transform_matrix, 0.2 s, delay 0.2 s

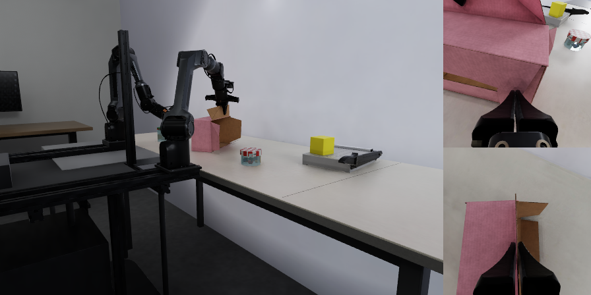R 424 14 174, 39 32 -86, 54 -84 -7, 3. L 249 51 94, 61 -60 -51, -70 -71 0, 0. Camera -471 -1174 271, 58 79 -18, 80 -60 -1
right matrix: 0.748 0.536 0.391 0.424 0.434 -0.841 0.322 0.014 0.502 -0.071 -0.862 0.174; gripper: 0.003
left matrix: 0.368 -0.700 0.612 0.249 -0.360 -0.714 -0.600 0.051 0.857 0.000 -0.515 0.094; gripper: 0.000

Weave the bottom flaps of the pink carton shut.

right matrix: 0.719 0.568 0.401 0.427 0.477 -0.823 0.309 0.009 0.505 -0.031 -0.863 0.174; gripper: 0.000
left matrix: 0.359 -0.696 0.622 0.261 -0.341 -0.718 -0.606 0.034 0.869 0.005 -0.495 0.099
